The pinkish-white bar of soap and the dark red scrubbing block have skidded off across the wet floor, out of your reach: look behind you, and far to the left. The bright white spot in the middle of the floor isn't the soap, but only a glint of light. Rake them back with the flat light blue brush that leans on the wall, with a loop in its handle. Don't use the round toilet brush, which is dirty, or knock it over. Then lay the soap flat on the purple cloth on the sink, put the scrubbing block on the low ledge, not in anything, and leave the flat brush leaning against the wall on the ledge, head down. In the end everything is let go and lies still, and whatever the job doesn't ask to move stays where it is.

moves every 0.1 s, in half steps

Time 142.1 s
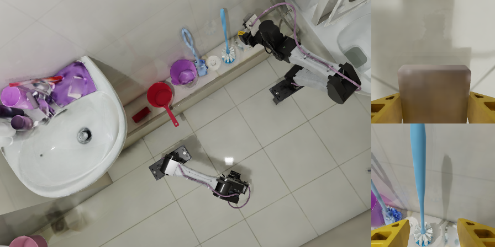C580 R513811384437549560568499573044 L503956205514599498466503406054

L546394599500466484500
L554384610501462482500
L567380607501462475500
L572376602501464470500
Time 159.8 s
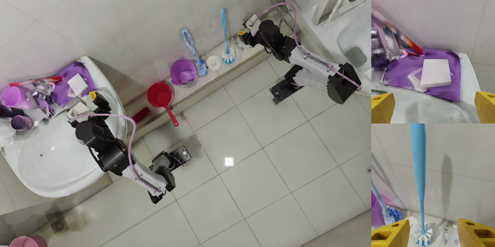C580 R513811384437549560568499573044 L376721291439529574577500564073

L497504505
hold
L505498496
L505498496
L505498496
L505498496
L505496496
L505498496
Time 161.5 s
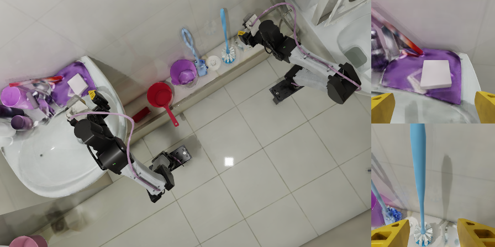C580 R513811384437549560568499573044 L376721292439530574577500564073

L502502497
L501504498
L501504498
L501504498
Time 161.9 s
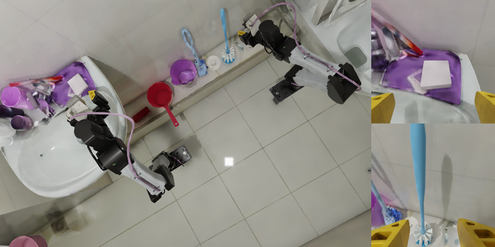C580 R513811384437549560568499573044 L376721292439529574577500564073

L501504498
L501504498
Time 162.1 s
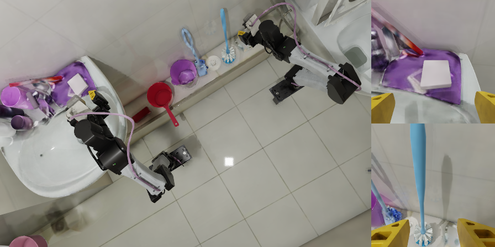C580 R513811384437549560568499573044 L376721292439530574577500564073

done
